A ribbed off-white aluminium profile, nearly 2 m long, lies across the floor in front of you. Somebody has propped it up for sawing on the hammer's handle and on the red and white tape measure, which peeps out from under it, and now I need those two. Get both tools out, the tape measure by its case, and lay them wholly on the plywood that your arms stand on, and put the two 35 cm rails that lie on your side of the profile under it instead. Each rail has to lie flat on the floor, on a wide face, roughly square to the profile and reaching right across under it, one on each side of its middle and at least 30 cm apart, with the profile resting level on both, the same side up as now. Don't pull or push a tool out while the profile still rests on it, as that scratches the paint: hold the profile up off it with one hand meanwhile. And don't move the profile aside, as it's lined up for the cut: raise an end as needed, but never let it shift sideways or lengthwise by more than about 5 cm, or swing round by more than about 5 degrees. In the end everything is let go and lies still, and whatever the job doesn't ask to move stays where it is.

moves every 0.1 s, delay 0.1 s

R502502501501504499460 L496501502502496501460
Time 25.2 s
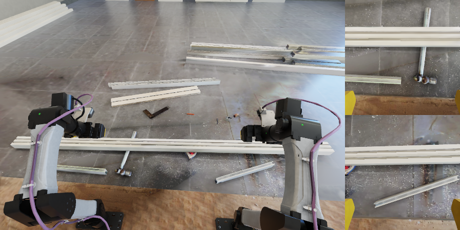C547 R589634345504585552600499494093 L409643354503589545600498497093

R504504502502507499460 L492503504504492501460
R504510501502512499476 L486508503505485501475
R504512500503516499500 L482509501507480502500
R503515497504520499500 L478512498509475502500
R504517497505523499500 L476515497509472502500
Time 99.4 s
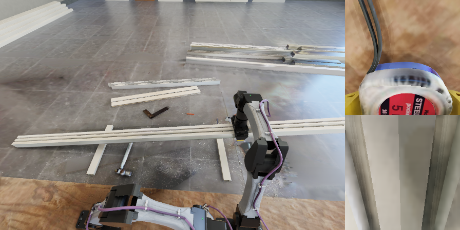C547 R585667373516599504496505400064 L516710271501600505560503420072

L503504496500500496490
L504500498500498496490
L504497498499497496490
L504497499499498496490
L504497499500498496490
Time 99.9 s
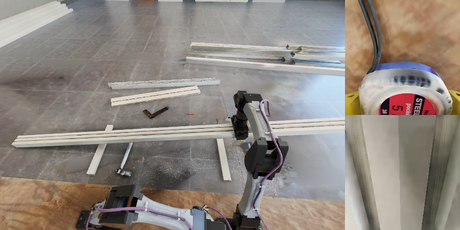C547 R585667373516599504496505400064 L516710270502600505561503421072

L504497499500499496490
L504497499500499496490
L504497499500499496490
L504497500500499496490
L504497500500499496490
L504497500500499496490
L504497500500499496490
L504497500500500496490
L504497500500500496490
L502498499500500497490
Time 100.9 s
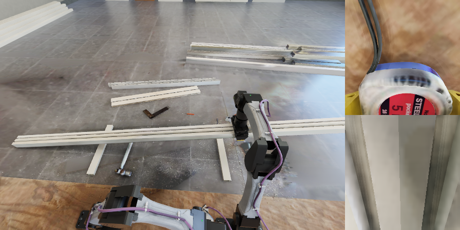C547 R585667373516599504496505400064 L516710270502600505562503421072

L502498499500500497490
L502497499
L502498499
L502498499
L502497499
L501497499
L501498499
L501498499
L502497499
L502497499
L502497499499500498522
L502497499499500497522
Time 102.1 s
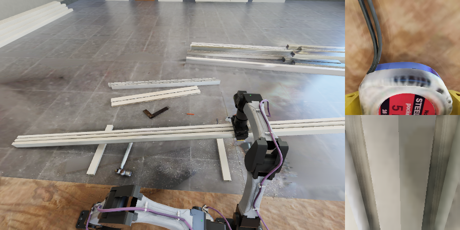C547 R585667373516599504496505400064 L516711270502600505562502421072

L502497499500500497520
L501497500
L502496500
L502495500
R501502500 L499489501
R501504500 L497482502501501498500
R501509500499500500490 L497470503502501497500
R502515500498500501490 L497459504503500495500
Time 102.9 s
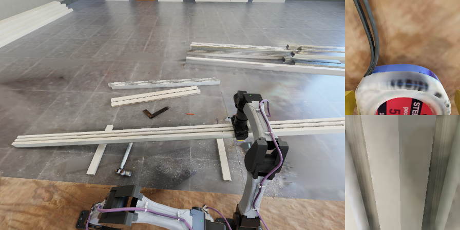C547 R585667373516599504496505400064 L516711270503600504562502421092

R502523500497500501490 L490453513504498494500
R503528499496500501490 L484452523506496492500
R504530499496499501490 L477460534507493491500
R505529500496499501490 L469473542508490491500
R505525501496499501490 L476484541507490492500
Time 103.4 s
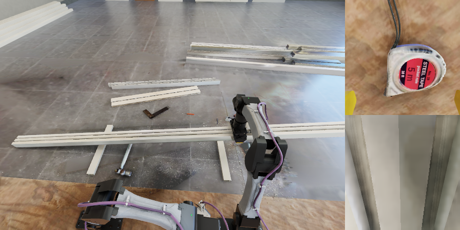C547 R585673372514599501496502400064 L511699273509599506563499423092

R505521501497499501490 L480487540507491491500
R505520499497499500490 L482487538507492490500
R505519497496499500490 L478487540508492490500
R504516497496499500490 L486487532507494491500
R504514497497499500490 L486487532508495491500
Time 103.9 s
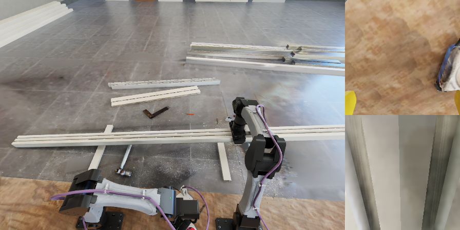C547 R586678373513599500496500400064 L498697286511599513572501431092

R504513496497499500490 L483489533508495491500
R504513495496499500490 L474489539509494492500
R504511496497499499490 L482488533508496493500
R504505496497499499490 L483488533509497493500
R504501495496499499490 L481490534509497493500
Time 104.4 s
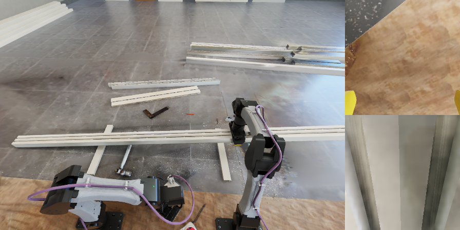C547 R586680374512599500496500400064 L489696296515597518578500437092

R504496495496499499490 L473491539510495494500
R504495496497499499490 L482489532509496494500
R504495496497499499490 L482490531509496494500
R504496494497499499490 L479492532510496494500
R504497493496499499490 L470494537510494494500
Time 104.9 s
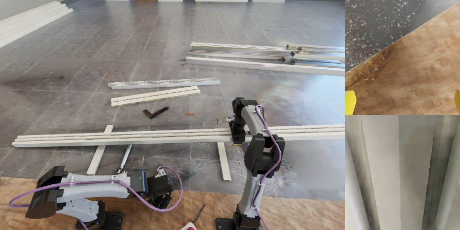C547 R586679375512599500496501400064 L480695306517596524582500443092

R503498493496499500490 L479492529510497495500
R503497493496499499490 L480493528510497495500
R503498493496499499490 L477496528511497495500
R503498493496499500490 L468499533511495495500
R503498493496499500490 L478496527510497495500
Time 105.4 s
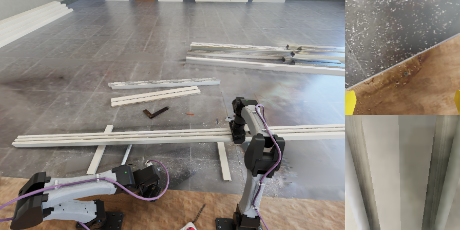C547 R586679375512599500496501400064 L468696315517594530587500451092

R503498493496499500490 L480495526510498495500
R503498493497499500490 L477497527511498495500
R503498493497499500490 L470500530511496495500
R503498493497499500490 L468499531511496494500
R503498493497499500490 L471498531511498494500
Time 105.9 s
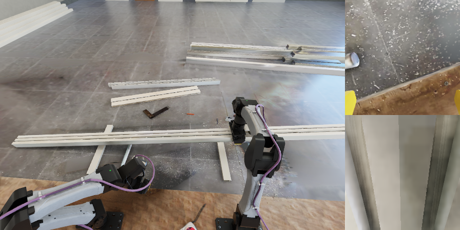C547 R586679375512599500496501400064 L455698324516591538592500460092

R503499493496499500490 L473498531511499494500
R503499493496499500490 L473498530512499494500
R503498493497500500490 L473497530513499495500
R503498494497500500490 L473496531513499496500
R503499494497499500490 L483494526512501496500
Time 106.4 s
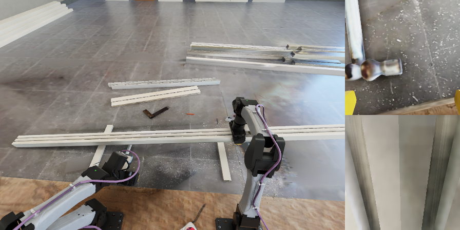C547 R586679374512599500496500400064 L439702333514588546596499473092

R503499494497499500490 L485495524511501497500
R503499494 L487496521510501498500
R503499494 L485497521509499498500
R503499494 L486497519509500499500
R503499494 L491497517508501499500
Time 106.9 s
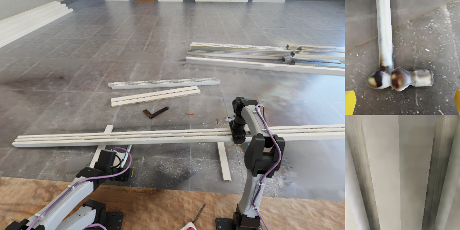C547 R586679374512599499496500400064 L430703339512585551598499479092

R502499495 L493497515507501499500
R501499496 L494497513506501499500
R500499498 L493497513506500499500
L493497512506500499500
L496493511506500499500
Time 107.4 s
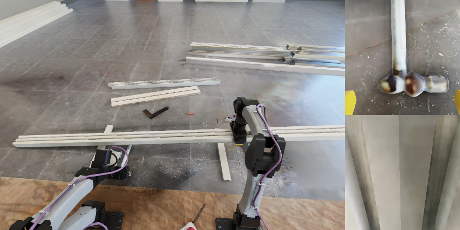C547 R587679373512599498495499400064 L426704341510585551598499483092

L499489511505499499500
L501488511505500500500
L501488511505500500500
L500488511506499500500
L500487511506499500500
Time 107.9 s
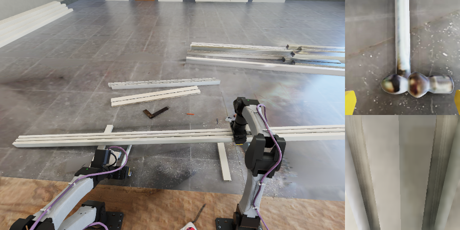C547 R587678373512599498495499400064 L426705341510586551599499484092

L500487511506499500500
L500487511506500500500
L500487511506500500500
L500487511506500500500
L500487511506500500500
L500487511506500500500
L500487511506500500500
L500487511506500500500
L500488511506500500500
L500489510505500500500
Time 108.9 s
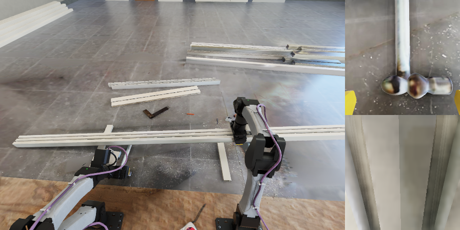C547 R587678373512599498495499400064 L426704341510585552599498484092

L499492507504500500500
L499494506504500500500
L499495506504500500500
L500495505504500500500
L500495505504500500500
L500495505504500500500
L500495505504500500500
L499495505504500500500
L499496505503500500500
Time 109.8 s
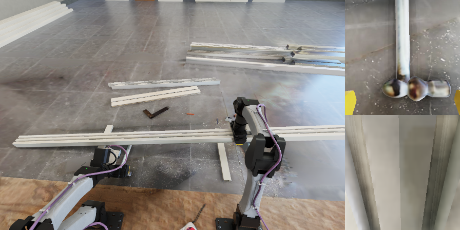C547 R587678373512599498495498400064 L426703342510584553599498484092

L499497504
L500497504
L500497504
L500497504
L500497504
L500497504
L500497503
L500498503
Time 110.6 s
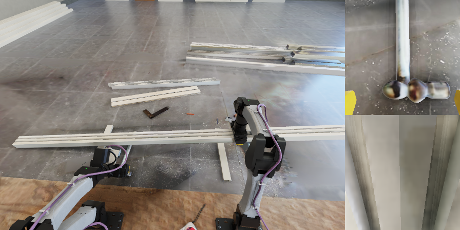C547 R587678373512599497496498400064 L426702343510583554599498484092

L500498502
hold
hold
hold
L500500510504500501460
L499501518506499501460
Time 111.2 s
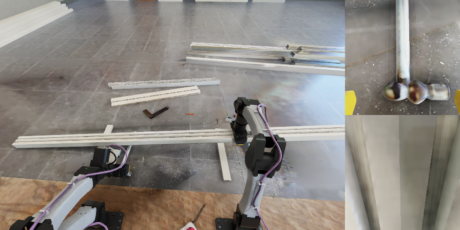C547 R587678373512599497496498400064 L426702344510583555599499484084

L500509524506499502476
L501518526505499502500
L501526522502499502500
L501530516
L501529510500499502500
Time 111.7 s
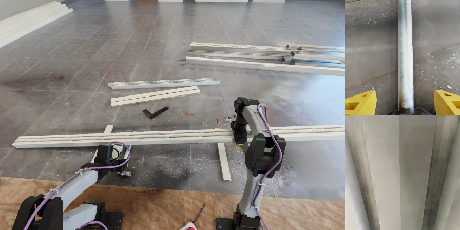C547 R587678373512599497496498400064 L427706353510580559599500484052

L501522505
L500520502
L499520499499498501500
L499523496497498501500
L499523493496499501500
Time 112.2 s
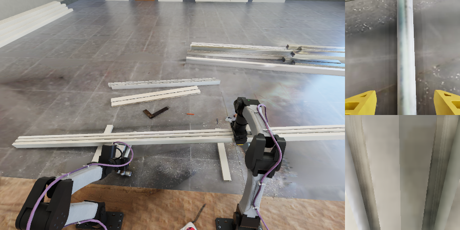C547 R587678373512599497496498400064 L427711357509579560599501484052

L499521491496499501500
L498521490495499501500
L500517488494499500500
L502513487493499498500
L502510488494499498500
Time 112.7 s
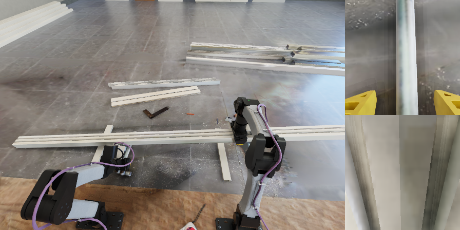C547 R587678373512599497496498400064 L428714358509580559599501484052

L502510488494499499500
L501510488494499499500
L501510488494499499500
L501510488494499499500
L501510488494500499500
L501510488494500500500
L501510488494500500500
L501510488494500500500
L501510488494500500500
L501510488494500500500
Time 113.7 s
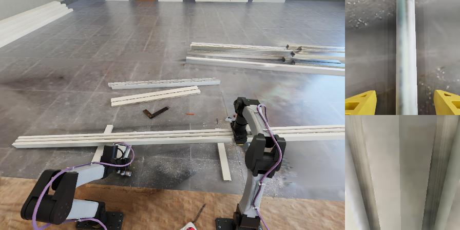C547 R587678373512599497496498400064 L428714358509580559599500485052

L500509489495499499500
L500508491496499499500
L500507493497499500500
L500506493
L499506493
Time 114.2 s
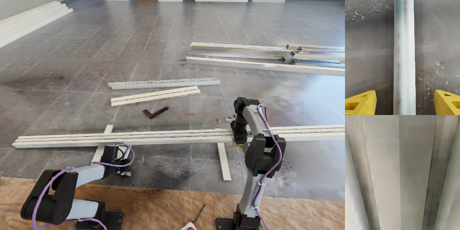C547 R587678373512599497496498400064 L428715356509581557599499485052

L498506494
L498506494
L498506494
L498506494
L498506494
L498506494
L498506494
L499505495
L499503497
L499502499
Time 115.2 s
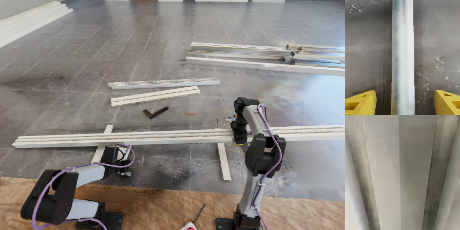C547 R587678373512599497496498400064 L428716355509582556599499485052

hold
hold
hold
hold
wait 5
L500500500500501500460
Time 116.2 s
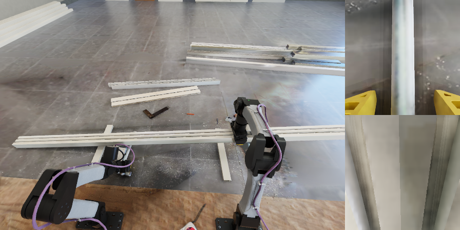C547 R587678373512599497496498400064 L428717355509583556599499485052

L500500499500501500460
L500500499500501500467
L501500499500501499480
L501500499500501499480
L501500499500501500480
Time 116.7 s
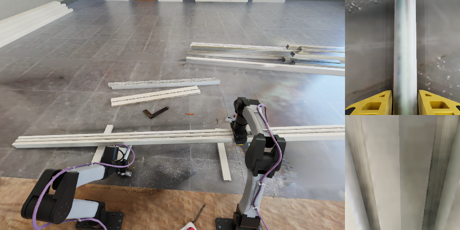C547 R587678373512599497496498400064 L428717355509583556599499485021

L503498499499503500490
L504496498497506501490
L508488497497510501490
L514479497498515501490
L522473497499521500490
L528469497501524499490
L535469499503529498490
L538469500505531497490
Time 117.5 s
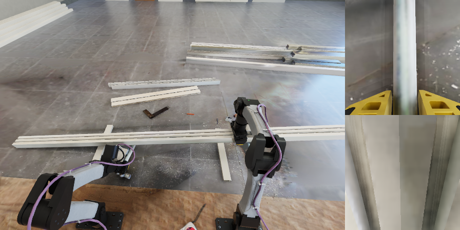C547 R587678373512599497496498400064 L431714351514587548596501471021

L539469502507532496490
L540468503508532495490
L540467502508533495490
L540466501509533494490
L538465498509533494490
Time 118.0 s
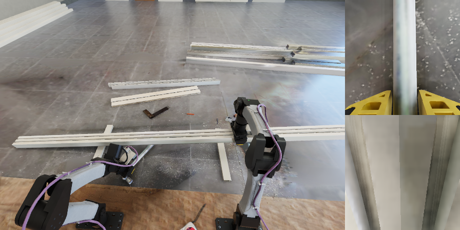C547 R587678373512599497496498400064 L440712345529588537580499441021

L536466494509532493490
L534466490509532492490
L533466488509532492490
L534467484508530492490
L534467481507529492490
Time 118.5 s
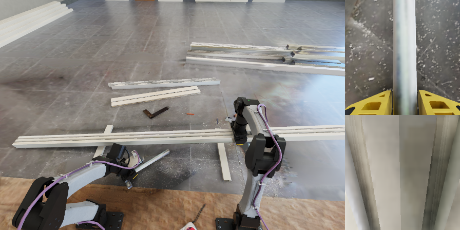C547 R587678373512599497496498400064 L448710338540588524556497417021

R500502500 L533472475506525491490
R500504500 L530476469504521492490
R500505500 L527480470503517492490
R501510501 L525485464502514493490
R501513503 L523489459501512494490
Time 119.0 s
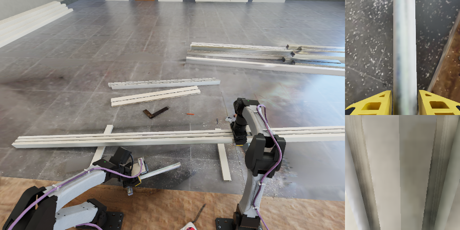C547 R587679372512599496495496400064 L456706327547587515532499405021

R502515505502500501490 L523489460501510494490
R504518507504500501490 L524488463502508494490
R505521509505500501490 L525489467503507493490
R504521510505499501490 L524489472504506493490
R505522511506499501490 L525491477505506490490
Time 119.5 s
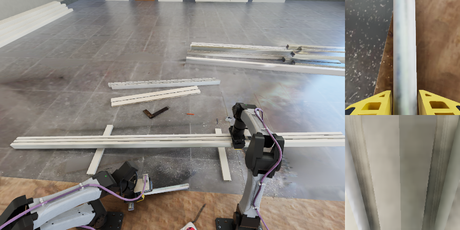C547 R586687370509599492495492400064 L463707308550587505513498401021

R506525513507499501490 L527492482506506488490
R506530512506499502490 L525497487506504488490
R506530512506499502490 L522499492505503488490
R506528514506499502490 L518498499504500490490
R506527514506499502490 L514497501503500492490
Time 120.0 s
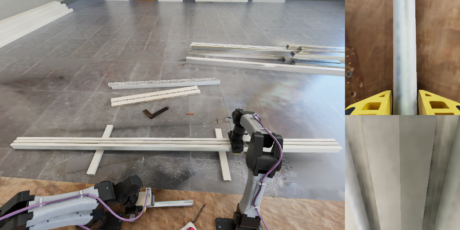C547 R587698369506600492495493400064 L466712298552586501503499400021

R505524513506499501490 L509495498501500494490
R505523512506499501490 L505495495499501495490
R505521512506499501490 L504495495499500496490
R505523511505499501490 L504495496499501496490
R504520508503500501490 L504496496499501496490
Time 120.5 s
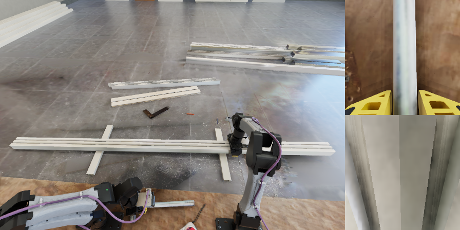C547 R588705371504600496496496400064 L467712298554584502504500400021

R504520506 L504496497499501496490
R504518505502500501490 L504496497499501496490
R504516505 L504496497499501496490
R504515505 L504496497499501496490
R504514505 L504496497499501496490
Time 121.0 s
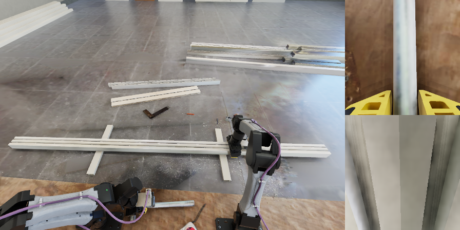C547 R588709371502600496496496400064 L467712298554584502504500400021

R504509505 L504496497499501497490
R504504504 L504496497499501498490
R504501504 L504496498
R504500504 L504496498
R504500504 L504496498
R504500504 L504496498
R504500504 L504496498
R504500504 L504496498
R504500504 L504496498
R504500503 L504497498
R504500503 L504497498
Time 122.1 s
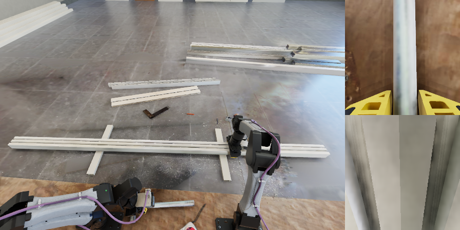C547 R588710372501600497497497400064 L467712297555584502504499400021

R503500503 L504497499
R502500504 L504496500
R502500504 L504496501
R502500504 L504496501
R502500504 L503496501
R502500504 L503497501
R502500504 L504496502
R502500504 L504496502
R502500503 L503496502
